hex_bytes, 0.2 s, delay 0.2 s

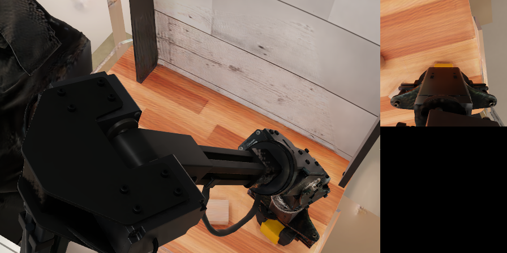R 110 610 210, 1 100 1, 70 0 -71, 27. Camera 631, 0 86 50, 100 0 0

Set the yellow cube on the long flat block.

7926B970B7FF80675DB51
